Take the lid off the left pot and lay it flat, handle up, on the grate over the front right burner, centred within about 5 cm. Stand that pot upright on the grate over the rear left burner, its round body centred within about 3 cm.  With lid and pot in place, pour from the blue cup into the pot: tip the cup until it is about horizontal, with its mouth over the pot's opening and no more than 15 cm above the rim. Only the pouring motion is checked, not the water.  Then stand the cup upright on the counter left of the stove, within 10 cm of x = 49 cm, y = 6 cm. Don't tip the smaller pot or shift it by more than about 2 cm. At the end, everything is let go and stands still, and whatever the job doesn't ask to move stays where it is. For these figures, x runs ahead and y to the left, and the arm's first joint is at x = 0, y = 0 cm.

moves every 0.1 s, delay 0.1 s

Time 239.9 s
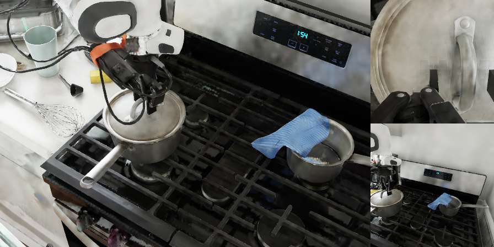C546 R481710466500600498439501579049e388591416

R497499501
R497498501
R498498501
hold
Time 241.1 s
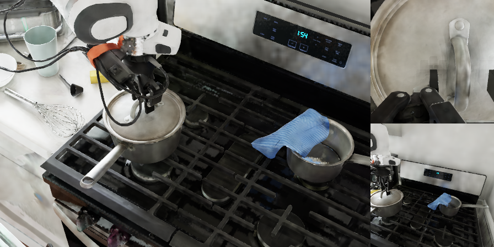C546 R480710467500600500439500580048e386590415

R501501500500499500460
R501501500500499500462
R501501500500499500471
R501501500500500500480
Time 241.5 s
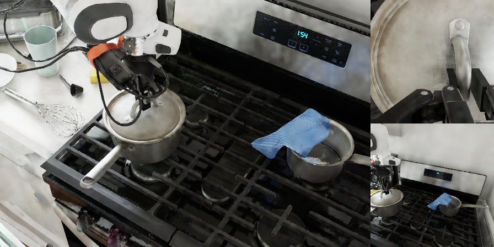C546 R480710467500600500439500579016e386590415

R500501500500500500487
R500501500500500500487
R500501500500500500487
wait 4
R500493500
R500486500
R500474500
R501462500
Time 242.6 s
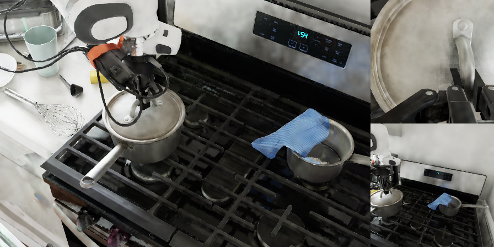C546 R481710467501600500439500579013e386590415

R509458493
R516458485499502501490
R533469470499504501490
R547479457499505501490
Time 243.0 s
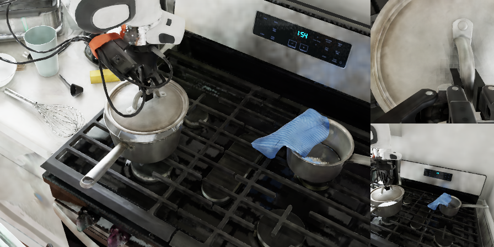C546 R484702466501600501440500580013e385590413

R561488447498506501490
R569495444498507502490
R573498445498507502490
R575499447498507503490
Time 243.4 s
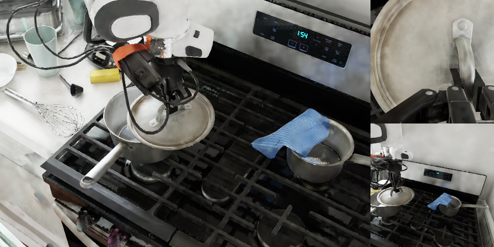C546 R499699451502600502445500583013e391592415

R576499448498507503490
R577499449498507503490
R577502449498507502490
R577506449498507502490
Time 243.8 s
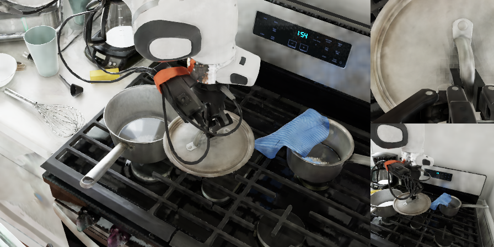C546 R520701434502600501451500587013e406597420

R575516450498507503490
R573525452499507503490
R567540456499507503490
R562551461499507503490
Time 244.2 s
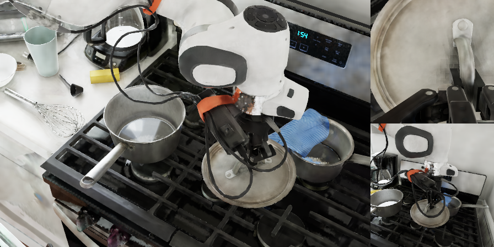C546 R540706419502600500458501591013e423607424

R549555471499505503490
R540555480500504503490
R527544491501502502490
R519534497
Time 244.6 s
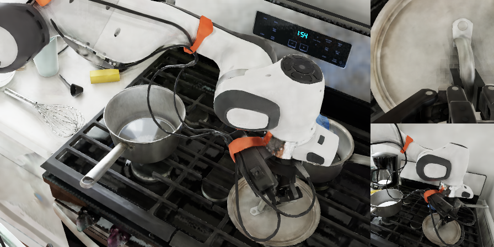C546 R552722409501600499463502593013e437621424

R513520500
R510510501
R508504501
R507501501
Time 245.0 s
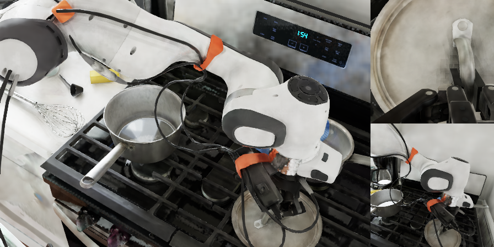C546 R555733408499600498464502593013e442628424

R505501501
R505500500
R505500500
R505500500
R505500500
R505500500
R504500500
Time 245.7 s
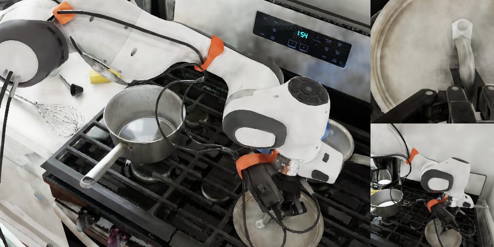C546 R556733409500600499464501593013e443628424

R502500500
hold
hold
hold
